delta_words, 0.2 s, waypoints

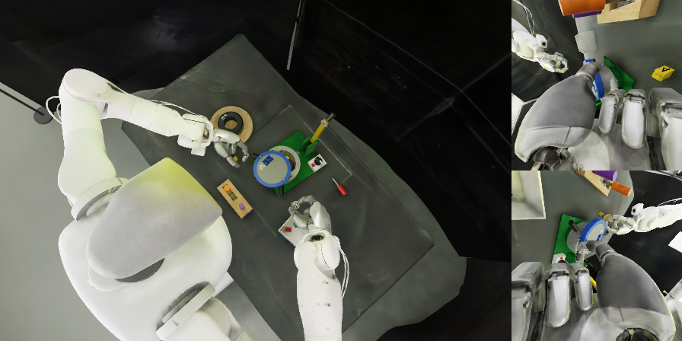R 113 943 117, -55 73 40, -81 -37 -45, 13, tips -45 -85 195, -43 -105 195, -27 -77 97, -7 -79 92, 11 -87 82. L -78 1028 286, 38 57 -73, 47 56 68, 31, tips -49 73 196, -49 113 195, -27 78 99, -5 79 94, 13 85 84. Camera 1119, -2 97 24, 100 2 0

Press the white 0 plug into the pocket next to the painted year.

R left 33 down 8 away 55 ccw 6 tipright 8 close 13i500500500 L left 2 down 3 away 5 tipaway 11 cw 9 tipright 5 open 2i500500500
